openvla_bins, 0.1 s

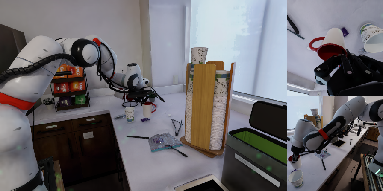R -7 69 1122, 20 79 58, -97 8 22, 10. Camera 511, -5 -96 -27

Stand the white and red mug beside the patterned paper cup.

119 132 120 129 148 134 0
